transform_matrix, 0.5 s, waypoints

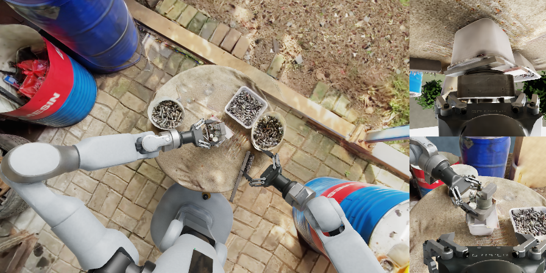R 444 -17 199, 21 76 -61, 96 -27 0, 101. L 495 132 104, 59 -70 -40, 76 65 1, 80. Camera 388 136 1047, 6 4 -100, 45 -89 -1
right matrix: 0.166 0.963 0.210 0.444 0.590 -0.268 0.762 -0.017 0.790 -0.003 -0.613 0.199; gripper: 0.101
left matrix: -0.256 0.764 0.593 0.495 0.314 0.645 -0.696 0.132 -0.914 0.008 -0.405 0.104; gripper: 0.080

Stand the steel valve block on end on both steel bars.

right matrix: 0.167 0.963 0.210 0.445 0.590 -0.269 0.762 -0.017 0.790 -0.003 -0.613 0.199
left matrix: -0.257 0.768 0.586 0.493 0.316 0.640 -0.700 0.129 -0.913 0.006 -0.407 0.100; gripper: 0.057
